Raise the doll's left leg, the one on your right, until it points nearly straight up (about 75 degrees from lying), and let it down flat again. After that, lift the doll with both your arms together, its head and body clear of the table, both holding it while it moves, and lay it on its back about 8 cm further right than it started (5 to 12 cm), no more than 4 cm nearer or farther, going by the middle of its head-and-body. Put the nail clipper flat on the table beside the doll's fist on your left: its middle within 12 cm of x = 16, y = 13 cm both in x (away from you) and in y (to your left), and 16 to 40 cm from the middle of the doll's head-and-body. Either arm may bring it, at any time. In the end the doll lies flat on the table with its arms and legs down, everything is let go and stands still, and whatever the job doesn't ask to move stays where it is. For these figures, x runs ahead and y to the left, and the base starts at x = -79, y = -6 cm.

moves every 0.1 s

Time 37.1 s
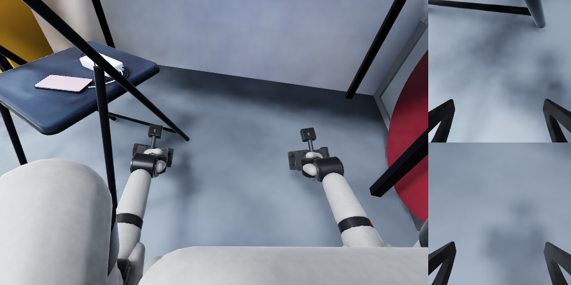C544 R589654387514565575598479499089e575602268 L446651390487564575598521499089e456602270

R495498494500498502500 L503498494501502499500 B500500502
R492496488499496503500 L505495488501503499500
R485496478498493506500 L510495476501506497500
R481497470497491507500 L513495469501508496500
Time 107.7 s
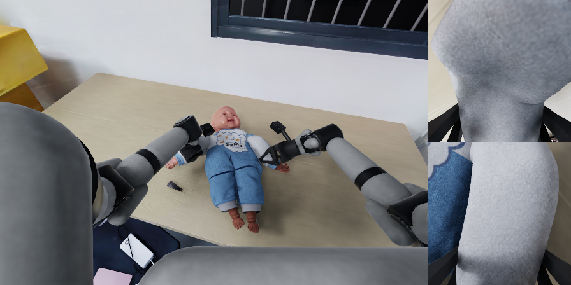C546 R547651380437573526568536563065e585582287 L476653387500595532559525423065e452576296

R498498497 L498495500
R498501497 L498498500
R498500498 L499498500
R498500498 L499498501
R498500498 L498498500
R498500498 L499498500
R498500498 L499498500
R503500498 L504498500
R509501497 L510498500
R521501497 L522498499
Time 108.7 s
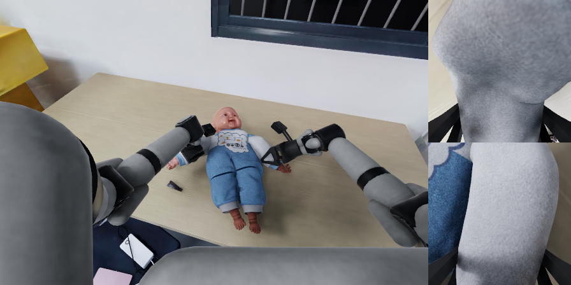C546 R549651379437574525568536564065e586581286 L478653386500595531559525423065e453576296

R531501497 L532499499
R537503496 L537499500
R536505495 L537501499
R522503497 L524500500
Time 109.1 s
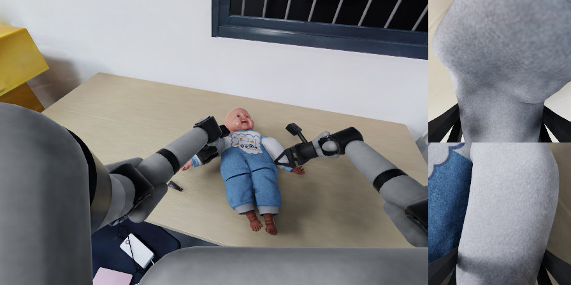C546 R562652378437573525568537563065e590579285 L491654385500595530558525422065e461577298

R515508498 L516505500
R513514499 L514510500
R509510498 L511508500
R503510499 L505509501
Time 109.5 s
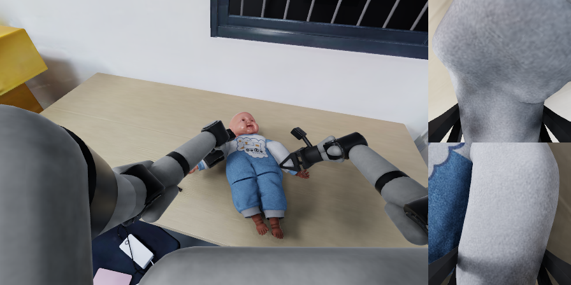C546 R566657377437573525568537563065e589579286 L495658384500595530558525422065e465578298

R501511502 L502509504
R499513501 L501511502
R500510499 L502508500
R500506500 L502505501
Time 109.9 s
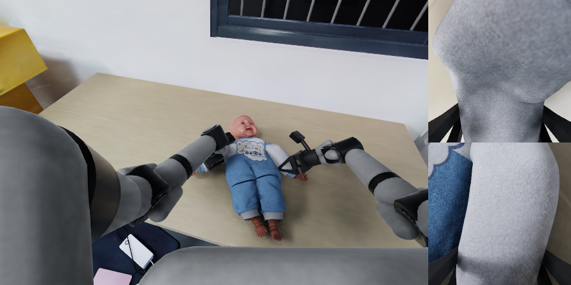C546 R566661377437573525568538563065e586579288 L495662384500595530558525422065e468579298

R501505501 L503504503
R501507501 L502505502
R500508500 L502506501
R499506500 L501506501
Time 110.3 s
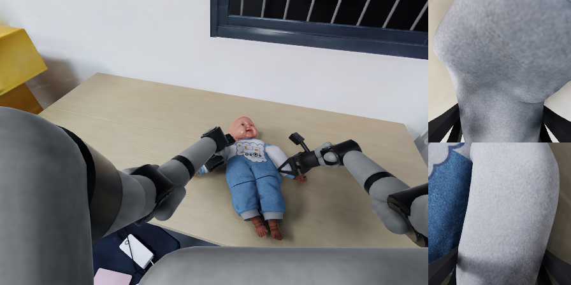C546 R566664377437573525568537563065e584579289 L495665385500595530558525422065e469579299

R500505500 L502504501
R500503500500500500515 L502501501501499499526
R500500501500500500515 L502499501501499499526
R500500500500501500514 L502499501501500499523
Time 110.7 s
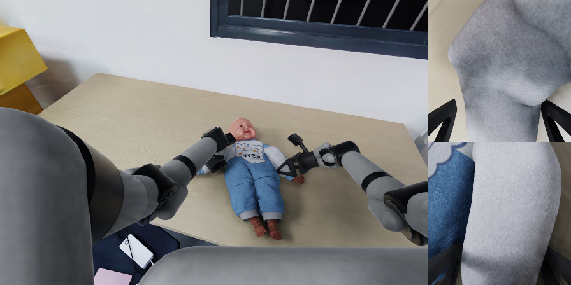C546 R565664377436573524567538564077e583579290 L496664387501594533558526423087e470579299

R503501501 L498504496498499500505
R505502501 L495508493497499501500
R506503500 L496506494
R505503500 L498503497
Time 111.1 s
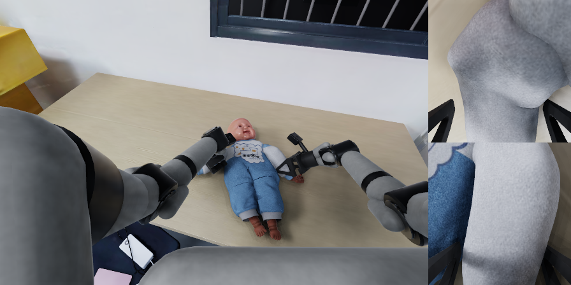C546 R565664378436573525567537565078e583579290 L496664386501595532558526423089e471579299

R505502500 L499502498
R504501500 L499501498
R503501500
hold
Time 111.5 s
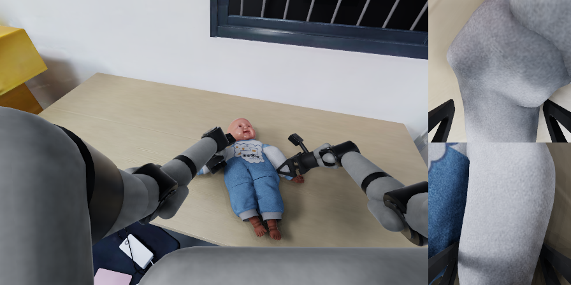C546 R565665378436573525568537563078e583579290 L495665386500595532558526423089e471579299

hold
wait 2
R504495498 L500495498
R507492497 L500491497
R514484495 L501481494
